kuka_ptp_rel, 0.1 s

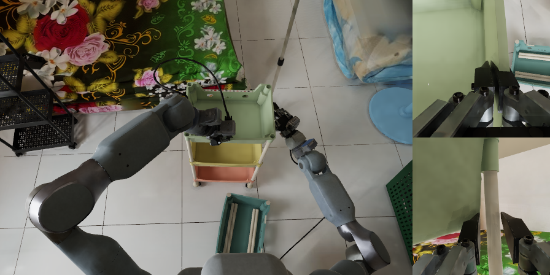R joints -33 47 -6 81 56 22 -21, 678 -170 565, 75 58 32, 61 -79 1, 24. L joints -79 -63 109 -93 -87 16 48, 496 -22 622, 11 -55 -82, -99 4 -16, 3. Camera 79 52 1532, 42 1 -91, -1 -100 -2

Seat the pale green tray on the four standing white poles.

R: PTP_REL {A1 0.39, A2 0.35, A3 -0.14, A4 -0.42, A5 -0.09, A6 -0.14, A7 -0.05}
R: GRIP(24.1)
L: GRIP(0.0)
